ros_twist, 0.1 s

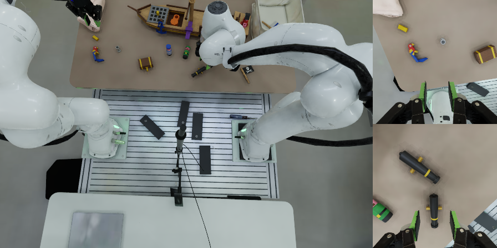R 320 -116 75, 0 0 -100, -80 -60 0, 52. L 388 380 252, 0 0 -100, -17 -99 0, 38. Camera -240 -26 1003, 25 0 -97, 3 -100 1

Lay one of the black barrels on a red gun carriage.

right_twist: {linear: {x: 0.002, y: 0.001, z: -0.022}, angular: {x: 0.00, y: 0.00, z: 0.00}}
right_gripper: {position: 0.052}
left_twist: {linear: {x: 0.000, y: 0.000, z: 0.000}, angular: {x: 0.00, y: 0.00, z: 0.00}}
left_gripper: {position: 0.038}
